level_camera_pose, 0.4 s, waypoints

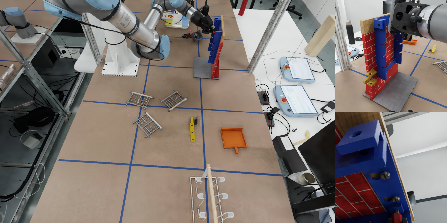R 300 639 1066, 69 15 -71, -5 -96 -26, 16. L 175 696 1398, 36 50 -78, -91 0 -42, 21. Camera 972, 1 82 58, 100 -1 0
R575660516569515429495404474016 L544674600536550422409500458021

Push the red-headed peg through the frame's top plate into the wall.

R576660517569515429495404474000 L544674600536550421409500458021
